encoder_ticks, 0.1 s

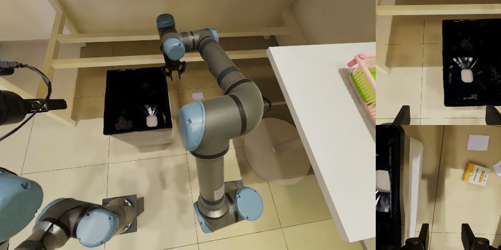R joints 99 -51 64 -94 -95 3, 680 -61 -228, -13 -12 -98, 13 -99 10, 42. L joints 72 -126 111 -101 -80 -16, 373 345 80, 49 0 -87, 0 -100 -1, 88. Camera 112 -12 512, 34 -10 -93, -13 -99 6
3175,1473,2781,977,969,2077,42,2867,610,3307,898,1133,1866,88

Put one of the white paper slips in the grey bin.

3109,1492,2826,885,995,2016,42,2867,610,3307,898,1133,1866,88
